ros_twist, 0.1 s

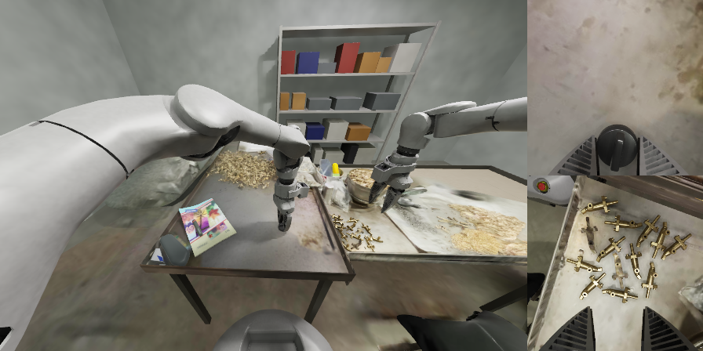R 518 -453 112, 0 0 -100, 96 29 0, 49. L 497 -56 20, -1 0 -100, -94 -34 1, 40. Base. Camera 48 25 573, 84 0 -54, 0 -100 -1

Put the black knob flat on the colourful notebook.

right_twist: {linear: {x: 0.000, y: 0.000, z: 0.000}, angular: {x: 0.00, y: 0.00, z: 0.00}}
right_gripper: {position: 0.050}
left_twist: {linear: {x: 0.001, y: 0.006, z: 0.000}, angular: {x: 0.00, y: -0.02, z: -0.02}}
left_gripper: {position: 0.025}
cmd_vel: {linear: {x: 0.000, y: 0.000}, angular: {z: 0.00}}
